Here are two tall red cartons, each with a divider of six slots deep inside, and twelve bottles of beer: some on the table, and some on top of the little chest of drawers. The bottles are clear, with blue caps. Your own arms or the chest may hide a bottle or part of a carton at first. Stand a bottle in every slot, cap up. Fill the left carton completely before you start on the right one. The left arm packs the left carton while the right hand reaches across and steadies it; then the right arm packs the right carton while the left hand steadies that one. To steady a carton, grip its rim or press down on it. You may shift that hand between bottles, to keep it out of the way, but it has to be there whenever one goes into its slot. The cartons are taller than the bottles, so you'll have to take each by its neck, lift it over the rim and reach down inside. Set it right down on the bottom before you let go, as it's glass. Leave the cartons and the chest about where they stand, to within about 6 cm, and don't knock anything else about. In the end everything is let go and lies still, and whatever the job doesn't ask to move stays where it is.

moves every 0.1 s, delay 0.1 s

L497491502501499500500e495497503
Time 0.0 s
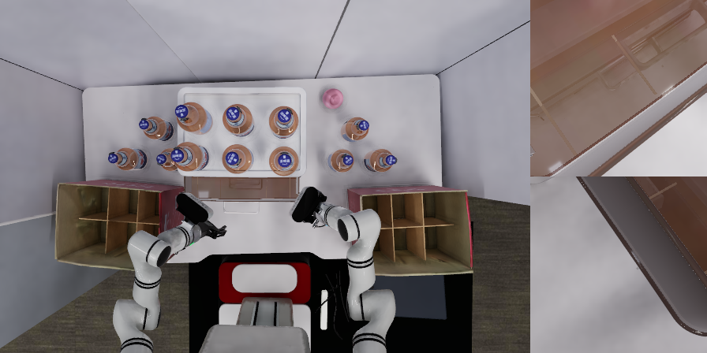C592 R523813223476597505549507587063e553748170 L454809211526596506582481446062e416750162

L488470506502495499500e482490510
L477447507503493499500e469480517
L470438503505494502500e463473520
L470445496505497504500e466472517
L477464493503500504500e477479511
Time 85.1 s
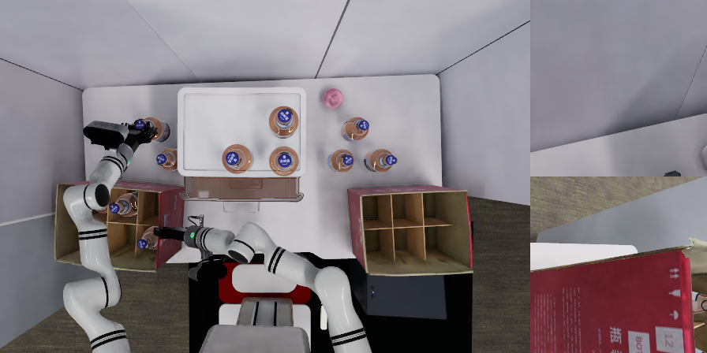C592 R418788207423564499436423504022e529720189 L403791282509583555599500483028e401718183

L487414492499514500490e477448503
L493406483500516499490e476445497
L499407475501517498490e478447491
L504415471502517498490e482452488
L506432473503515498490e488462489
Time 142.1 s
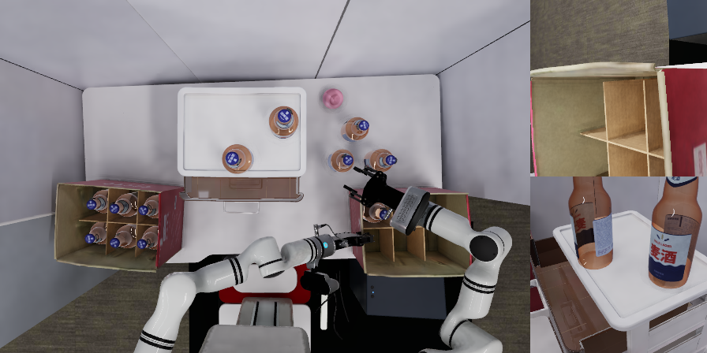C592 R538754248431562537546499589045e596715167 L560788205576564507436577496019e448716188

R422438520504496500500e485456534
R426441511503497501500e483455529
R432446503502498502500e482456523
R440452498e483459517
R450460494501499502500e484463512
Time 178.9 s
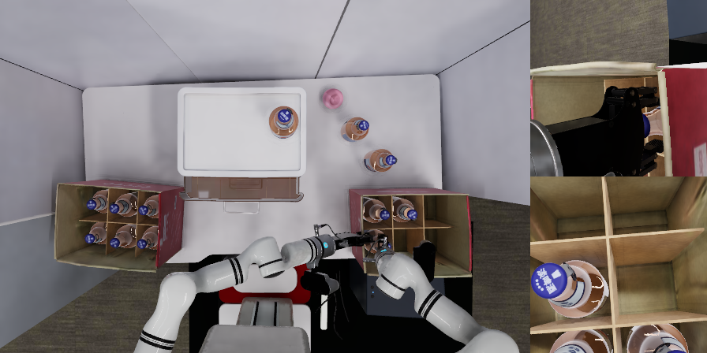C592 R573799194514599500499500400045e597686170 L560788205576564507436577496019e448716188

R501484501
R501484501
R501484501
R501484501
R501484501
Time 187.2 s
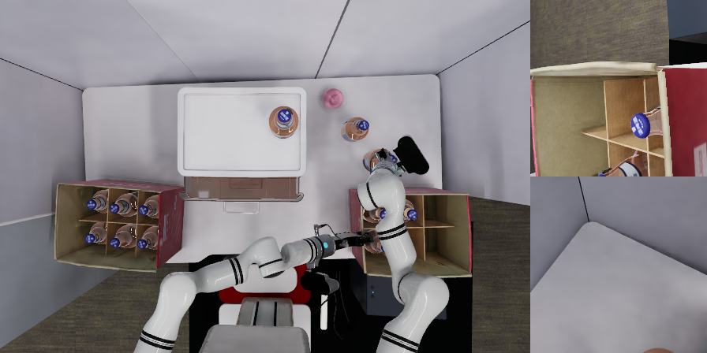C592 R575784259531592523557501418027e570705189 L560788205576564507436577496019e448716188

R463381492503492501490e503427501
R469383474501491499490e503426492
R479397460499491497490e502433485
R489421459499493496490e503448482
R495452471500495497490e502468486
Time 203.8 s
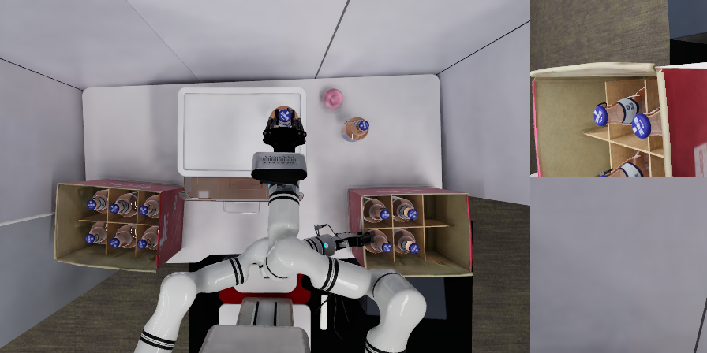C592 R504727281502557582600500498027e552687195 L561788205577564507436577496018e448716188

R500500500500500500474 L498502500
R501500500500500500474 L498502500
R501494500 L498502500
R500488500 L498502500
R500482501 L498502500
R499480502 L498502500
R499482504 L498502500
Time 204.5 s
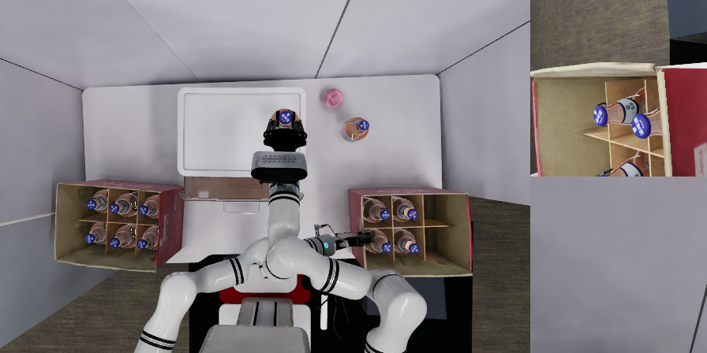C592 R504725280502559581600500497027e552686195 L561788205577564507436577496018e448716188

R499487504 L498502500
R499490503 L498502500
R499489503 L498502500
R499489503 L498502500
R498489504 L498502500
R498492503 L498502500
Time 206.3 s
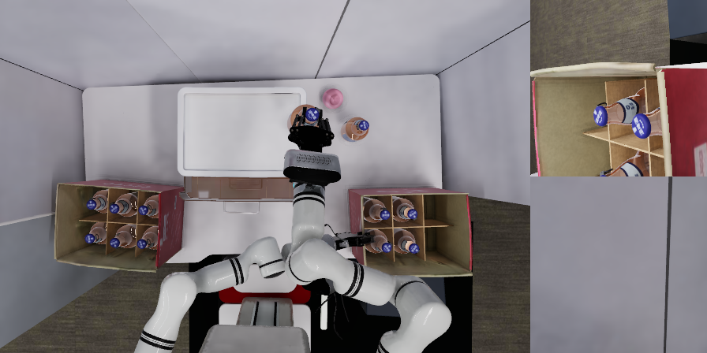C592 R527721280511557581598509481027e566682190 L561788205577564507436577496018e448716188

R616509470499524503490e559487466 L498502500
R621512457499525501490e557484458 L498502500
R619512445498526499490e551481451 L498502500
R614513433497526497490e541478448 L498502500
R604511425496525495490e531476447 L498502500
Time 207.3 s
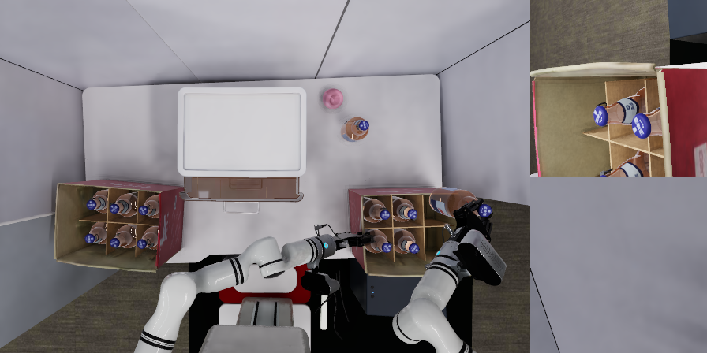C592 R614729226565558550560502420027e598664152 L561788205577564507436577496018e448716188

R515499483499505498490e499495493 L498502500
R507500493 L498502500
R505500495 L498502500
R505500495 L498502500
R506500495 L498502500
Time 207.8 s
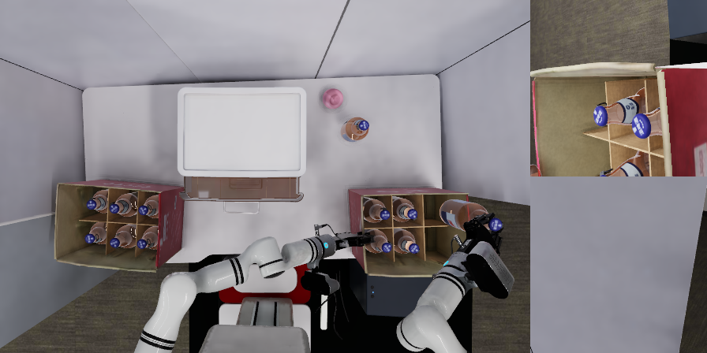C592 R617729223566557548558501418027e598662149 L561788205577564507436577496018e448716188

R506500495 L498502500
R505500496 L498502500
R503500497 L498502500
R502500498 L498502500
L498502500
L498502500
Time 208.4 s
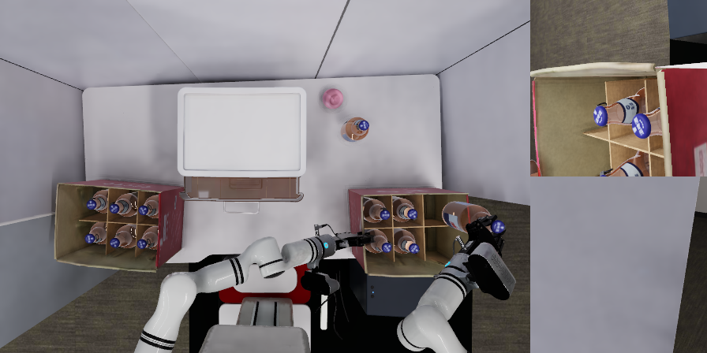C592 R618728222568557547557500418027e598662149 L561788205577564507436577496018e448716188

L498502500
L498502500
L498502500
R499502500 L498502500
R498503500499500501490 L498502500
R498509501 L498502500
R498513501 L498502500
R498516501 L498502500
R500516499 L498502500
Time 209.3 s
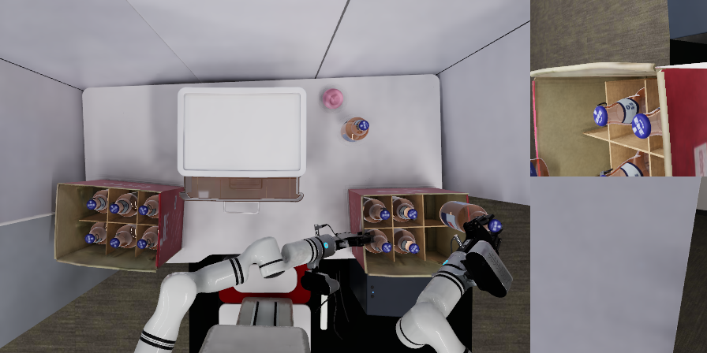C592 R618733222567558546556500417027e599665151 L561788205577564507436577496018e448716188

R500516500 L498502500
R499516500 L498502500
R499516500 L498502500
R499516499 L498502500
R499512499 L498502500
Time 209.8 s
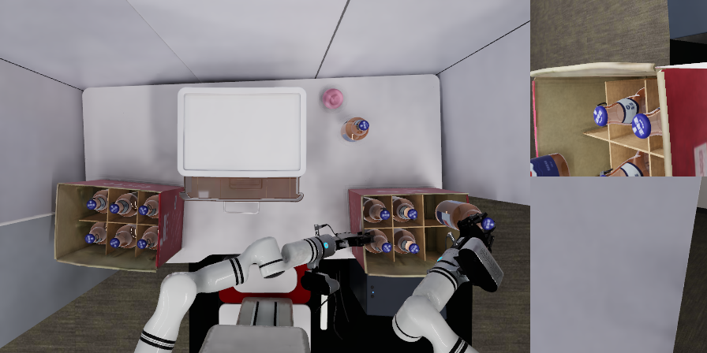C592 R618740222567558546557500418027e600669154 L561788205577564507436577496018e448716188

R499512499 L498502500
R500514500 L498502500
R500516499 L498502500
R499517499 L498502500
R500516499 L498502500
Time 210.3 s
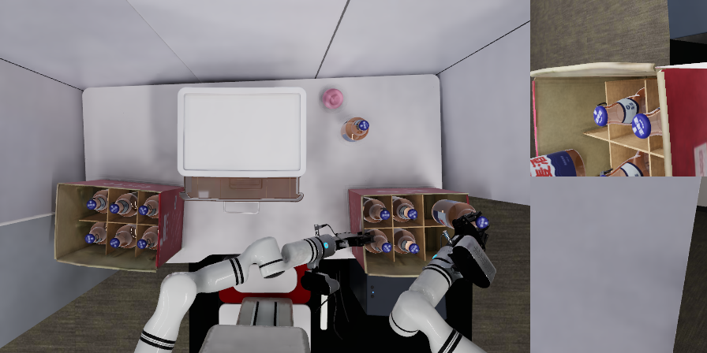C592 R618747222567558546557500418027e601675157 L561788205577564507436577496018e448716188

R500516499 L498502500
R500515499 L498502500
R500515500 L498502500
R500512499 L498502500
R500512499 L498502500
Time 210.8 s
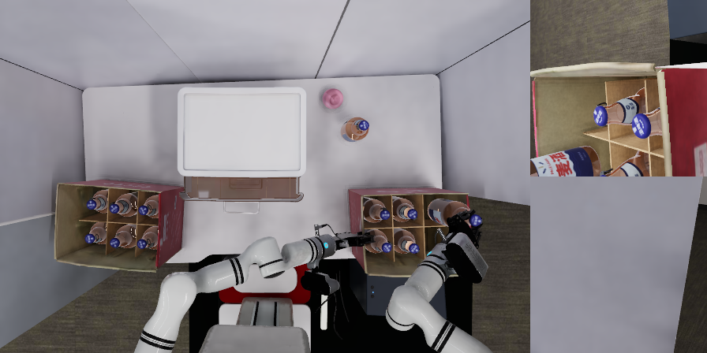C592 R617754222567558547557500418027e602680160 L561788205577564507436577496018e448716188

R501513499 L498502500
R500516499 L498502500
R500516498 L498502500
R500516499 L498502500
R501515499 L498502500
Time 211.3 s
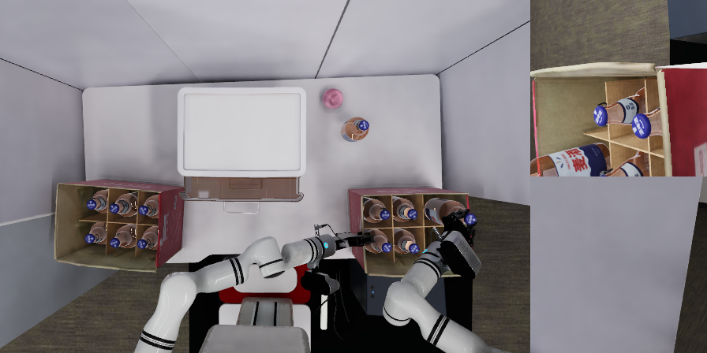C592 R618761222567558547557500418027e602686162 L561788205577564507436577496018e448716188

R501515499 L498502500
R500516498 L498502500
R500512498 L498502500
R500512498 L498502500
R501513499 L498502500
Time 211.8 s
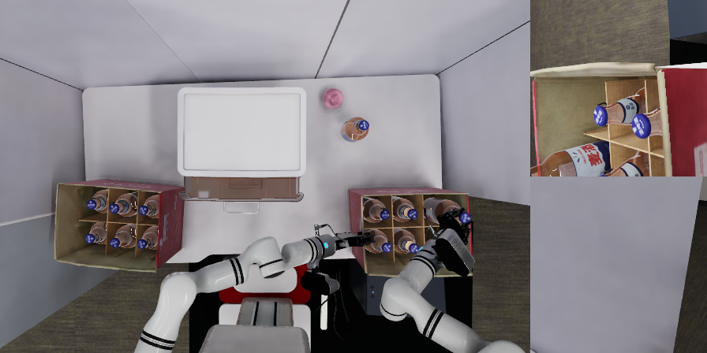C592 R618767222567558547557500418027e602692163 L561788205577564507436577496018e448716188

R500516499 L498502500
R500516499 L498502500
R499516499 L498502500
R499517499 L498502500
R499517499 L498502500
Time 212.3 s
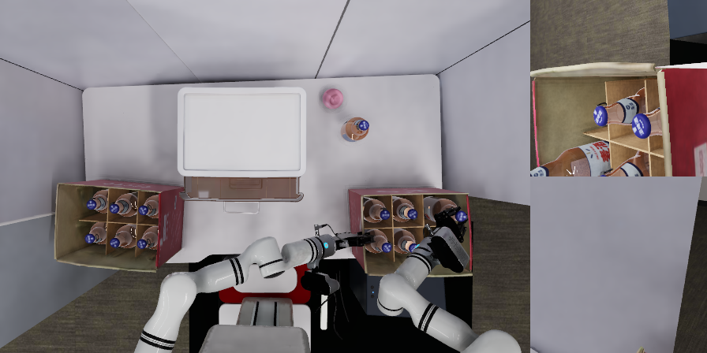C592 R618774222567558547557500418027e602698164 L561788205577564507436577496018e448716188

R499517499 L498502500
R499512499 L498502500
R499512498 L498502500
R500514499 L498502500
R500517499 L498502500
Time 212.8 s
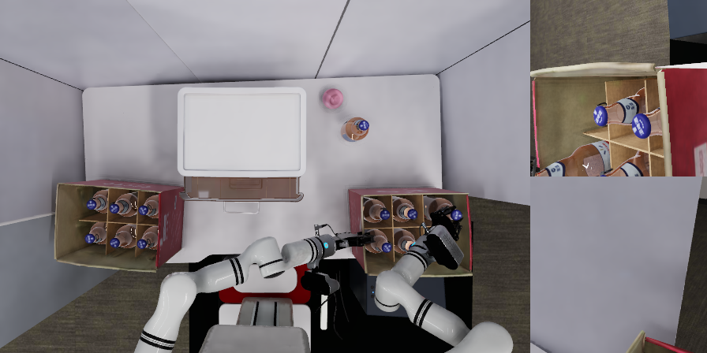C592 R618781222567557547557500418027e601703165 L561788205577564507436577496018e448716188

R499517498 L498502500
R499516498 L498502500
R499516498 L498502500
R499517499 L498502500
R499517499 L498502500
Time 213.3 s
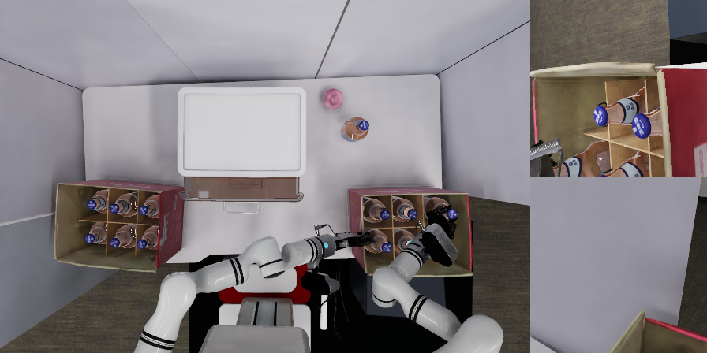C592 R618788222567558547557500418027e600709165 L561788205577564507436577496018e448716188

R499512499e499514495 L498502500
R500512498e500514494 L498502500
R500514498 L498502500
R500517497 L498502500
R498511499 L498502500
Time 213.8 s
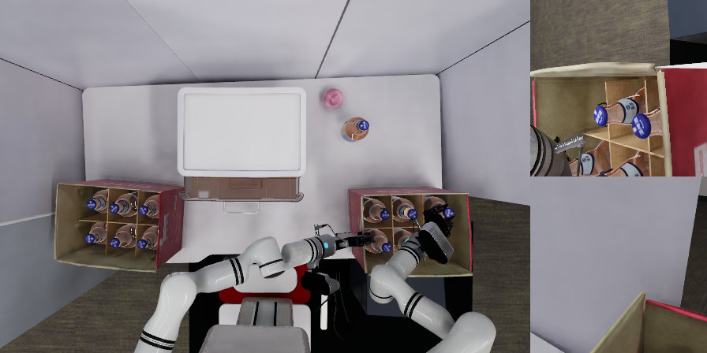C592 R618795222567558547557500418027e599714164 L561788205577564507436577496018e448716188

R499508499 L498502500
R500509499 L498502500
R500510499 L498502500
R499508498e499510495 L498502500
R499504499500500500519e500507495 L498502500
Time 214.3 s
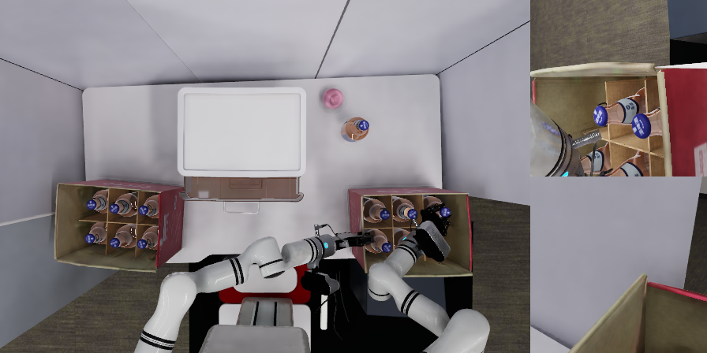C592 R618799222567558547557500418027e598717163 L561788205577564507436577496018e448716188

R500502498500501500519 L498502500
R500502498499501500517 L498502500
R499503498 L498502500
R498503498 L498502500
R497506496 L498502500
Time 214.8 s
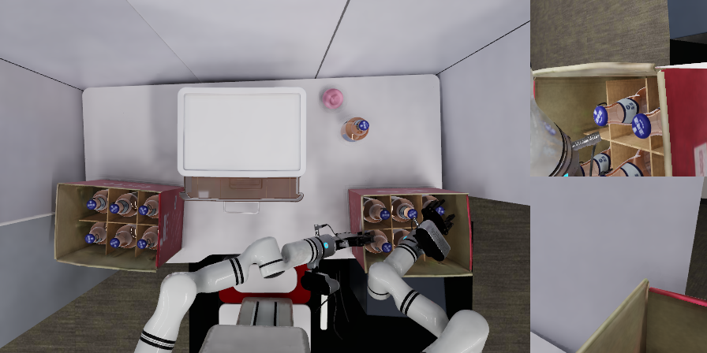C592 R619798223568556547557500418045e598718163 L561788205577564507436577496018e448716188

R497505496 L498502500
R497498497 L498502500
R498491498 L498502500
R500484501 L498502500
R501483501 L498502500
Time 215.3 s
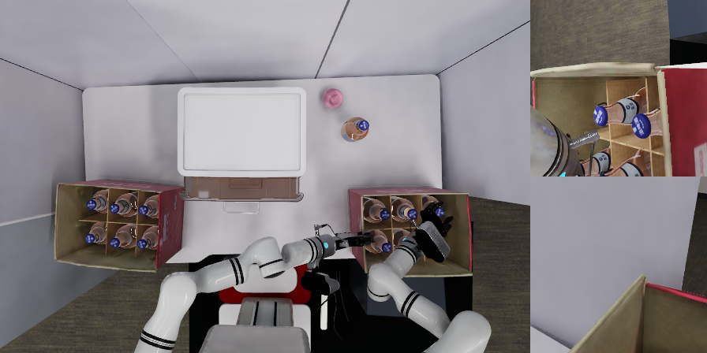C592 R617796221567558546557500418045e599716163 L561788205577564507436577496018e448716188

R501483501 L498502500
R502483500 L498502500
R502483501 L498502500
R501484501 L498502500
R500488501 L498502500
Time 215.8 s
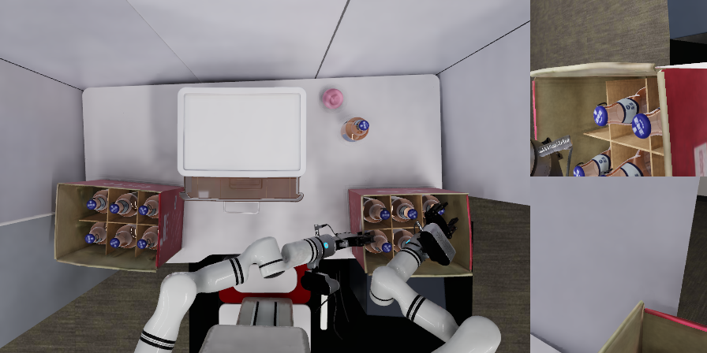C592 R618788221567558546556500417045e601711163 L561788205577564507436577496018e448716188

R500488501 L498502500
R500486501 L498502500
R501483501 L498502500
R501483501 L498502500
R501483501 L498502500
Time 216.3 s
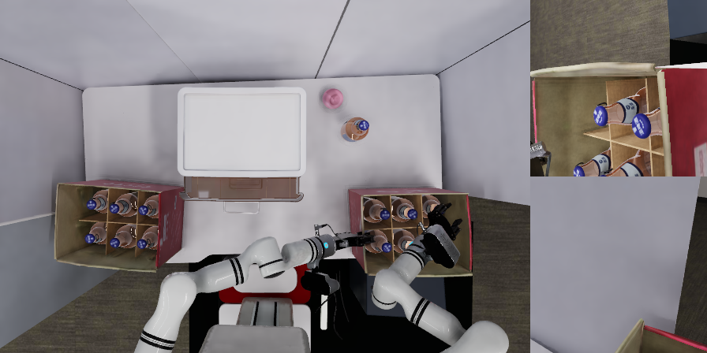C592 R617782221567558546556500417045e602707163 L561788205577564507436577496018e448716188

R501484501 L498502500
R501484501 L498502500
R500484500 L498502500
R500488501 L498502500
R501494501 L498502500
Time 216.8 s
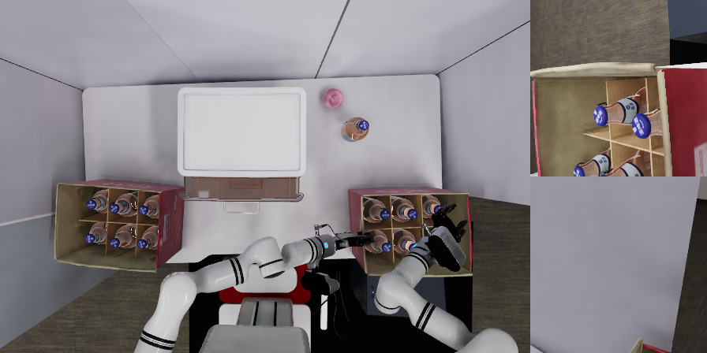C592 R617775222568558546556500417045e603702162 L561788205577564507436577496018e448716188

R501498501 L498502500
L498502500
L498502500
L498502500
L498502500
L498502500
L498502500
L498502500
L498502500
L498502500
L498502500
L498502500
R497501504501499501500e500501500 L498502500
R490502517501497501500e497506505 L498502500
R481504533500495501500e491514512 L498502500
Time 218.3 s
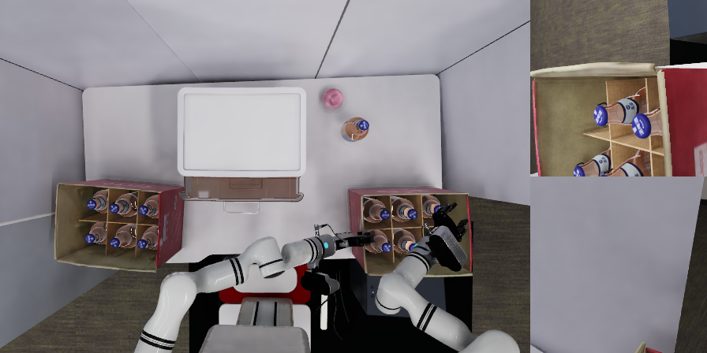C592 R617774224567558547558500418045e601703164 L561788205577564507436577496018e448716188

R469506548500493503500e486520519 L498502500
R459508557500491505500e480523523 L498502500
R450509561499490505500e474526527 L498502500
R443511559497490506500e467528529 L498502500
R437514555495489507500e462527528 L498502500
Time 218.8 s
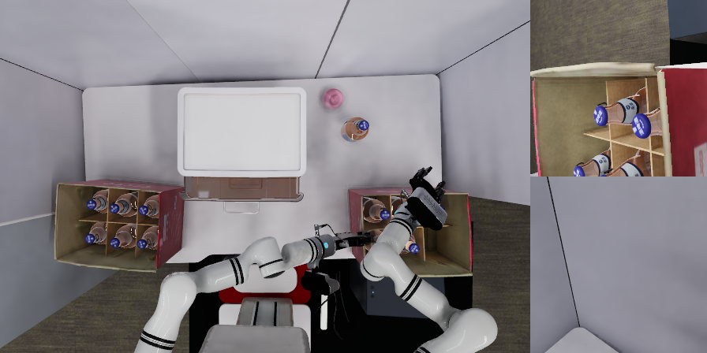C592 R597777252555562555570501429045e591713174 L561788205577564507436577496018e448716188

R434518547494489507500e459524526 L498502500
R432521538493488507500e457522523 L498502500
R434523528491488507500e458519518 L498502500
R440524518491489507500e461515514 L498502500
R447523510492491505500e466512510 L498502500
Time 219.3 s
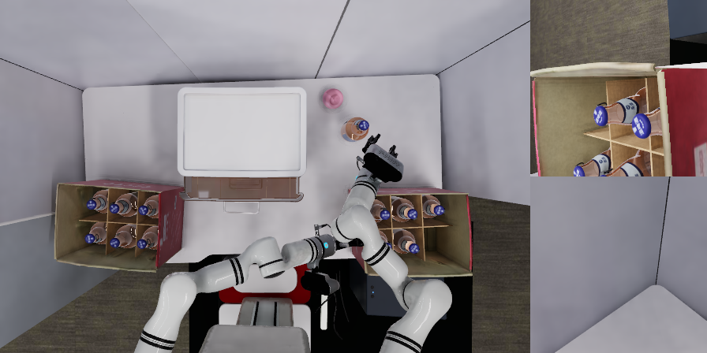C592 R566786270536575555583501445045e573722184 L561788205577564507436577496018e448716188

R459519504493493504500e473509507 L498502500
R474513501496495502500e483505504 L498502500
R489506500e493502501 L498502500
R497503499 L498502500
L498502500
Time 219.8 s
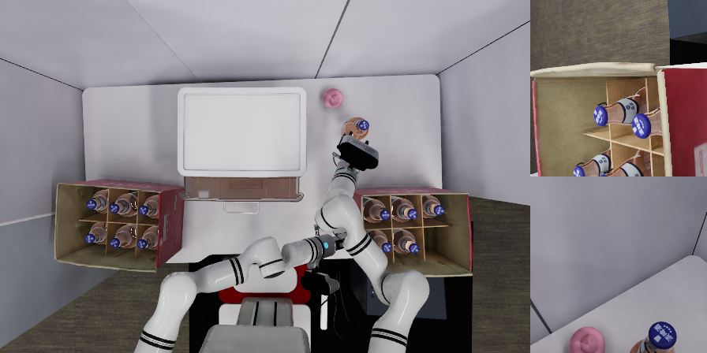C592 R555791271530579553587500451045e564725186 L561788205577564507436577496018e448716188

L498502500
L498502500
L498502500
L498502500
L498502500
L498502500
L498502500
L498502500
L498502500
L498502500
L498502500
R502503504500500500509 L498502500
R505507508500500500509 L498502500
R506508511500500500506 L498502500
R504508511 L498502500
R503507510 L498502500
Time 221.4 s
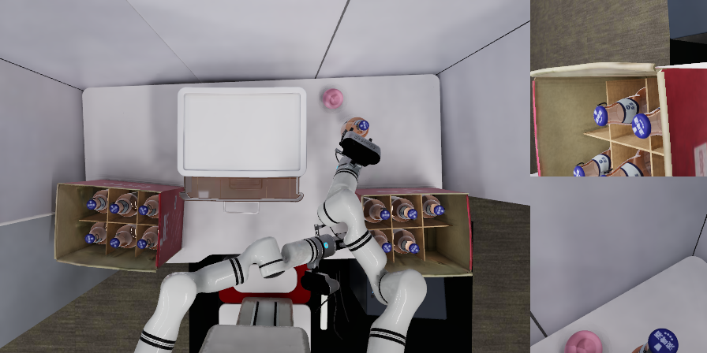C592 R558795275531579553587499450053e563725187 L561788205577564507436577496018e448716188

R503506509 L498502500
R503505509 L498502500
R502505508 L498502500
R501505508 L498502500
R501504507 L498502500
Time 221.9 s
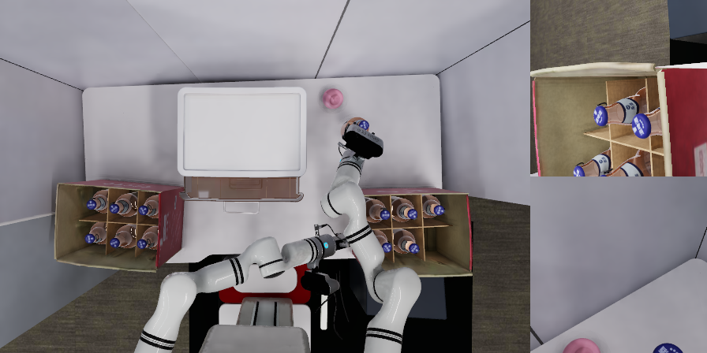C592 R560798278531579553587499451053e560725188 L561788205577564507436577496018e448716188

R500502505 L498502500
R500502505 L498502500
R500503505 L498502500
R500502505 L498502500
R499501504 L498502500
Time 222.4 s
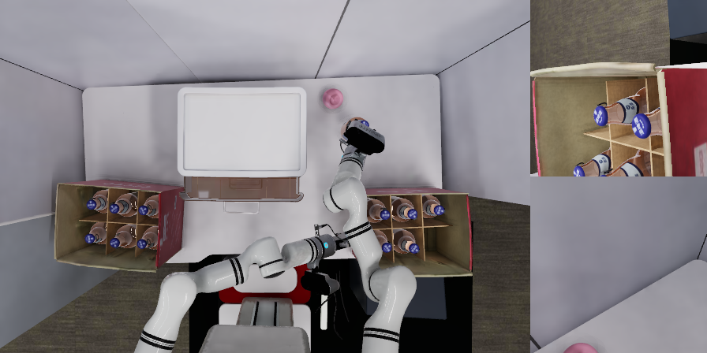C592 R561800281531579553587499451053e557724189 L561788205577564507436577496018e448716188

R499501504500500501487 L498502500
R499502504500500501487 L498502500
R500501504500500501491 L498502500
R499501503 L498502500
R499500502500500500460 L498502500
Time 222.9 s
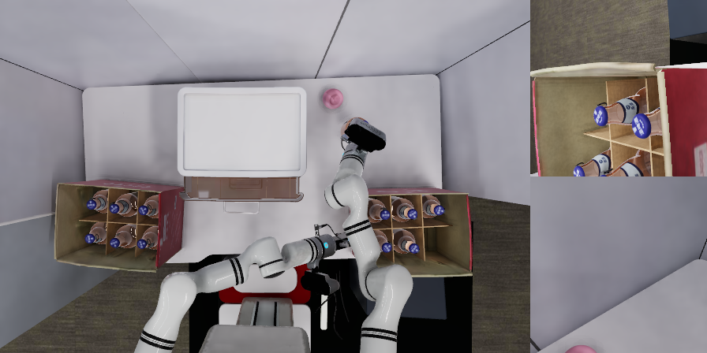C592 R562801282530580553587500450041e556724189 L561788205577564507436577496018e448716188

R498500501500500500460 L498502500
R499499501500500500472 L498502500
R500499501500500500474 L498502500
R500499501500500500474 L498502500
R499499500500500500474 L498502500
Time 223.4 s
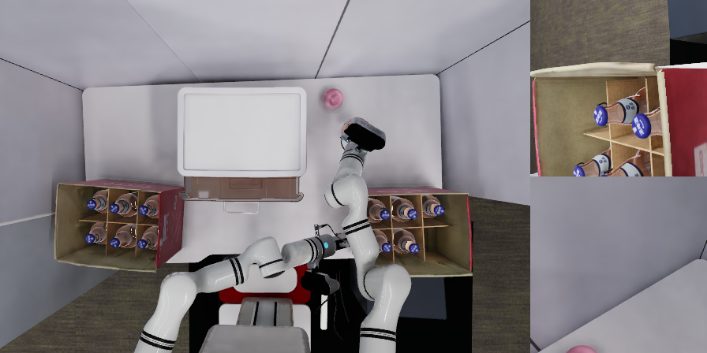C592 R561801282530580552587500450027e555723190 L561788205577564507436577496018e448716188

R499493500 L498502500
R500487501 L498502500
R502488503 L498502500
R503490506 L498502500
R502495504 L498502500
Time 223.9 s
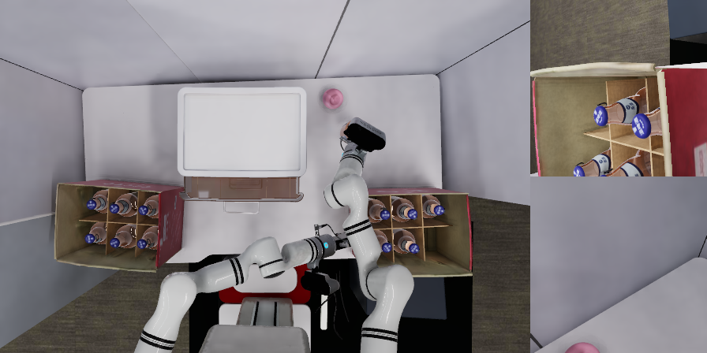C592 R561799281530580551587500450027e556723190 L561788205577564507436577496018e448716188

R502495504 L498502500
R501495504 L498502500
R501495504 L498502500
R501495504 L498502500
R501496503 L498502500
R500498502 L498502500
L498502500
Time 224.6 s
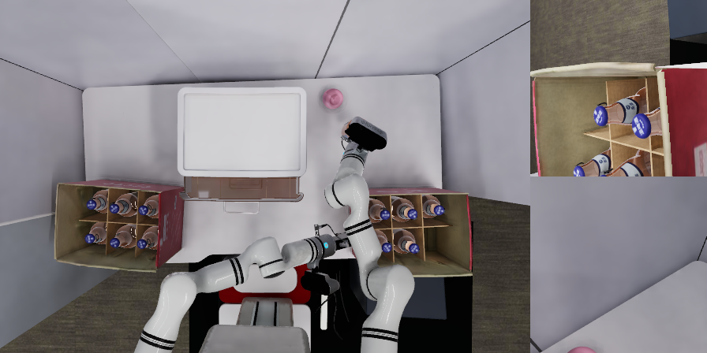C592 R561798282530580552587500450027e557721190 L561788205577564507436577496018e448716188

L498502500
L498502500
L498502500
L498502500
R502494501501501500490e504497501 L498502500
R509477503502505501490e508487504 L498502500
R519455502502511502490e513473508 L498502500
R529433499503516502490e517458509 L498502500
R534419491503519502490e521447507 L498502500
